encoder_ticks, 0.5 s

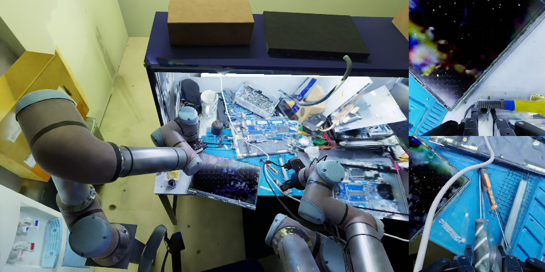R joints 66 -123 157 -133 -79 127, 285 -314 65, 21 12 -97, 51 -86 0, 35. L joints 42 -73 121 -138 -90 -79, 428 119 18, 1 0 -100, -53 85 -1, 18. Camera -85 32 992, 54 3 -84, 8 -100 2
2802,647,3835,540,1153,3496,35,2531,1222,3423,475,1019,1153,18

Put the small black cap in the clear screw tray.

2802,647,3835,540,1153,3496,35,2531,1225,3431,463,1019,1153,0
